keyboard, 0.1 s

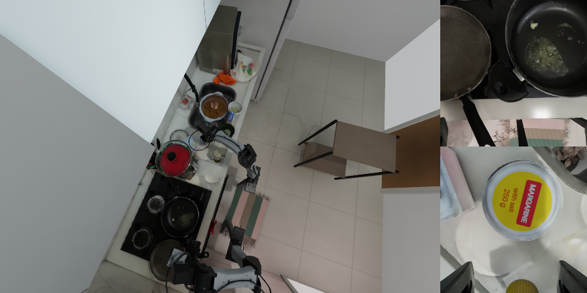R -88 1076 394, -18 96 19, 87 7 49, 59. L -173 907 -272, -45 88 16, 33 -1 94, 98. Camera 1222, 0 95 30, 100 0 0

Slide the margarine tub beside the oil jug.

R> a4 f9 w6 q3 x7
